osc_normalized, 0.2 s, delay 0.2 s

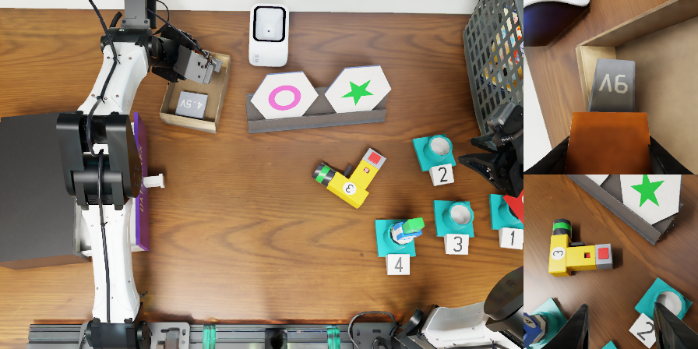R 306 -334 218, 45 59 -67, 79 -62 -1, 37. L 590 169 66, 43 -47 -77, -73 33 -60, 38. Camera 26 34 900, 33 -2 -94, 0 -100 2

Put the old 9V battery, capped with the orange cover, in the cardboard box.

[0.000, 0.000, 0.000, 0.000, 0.000, 0.000, 0.24, -0.001, 0.000, 0.001, 0.000, -0.006, 0.000, 1.00]
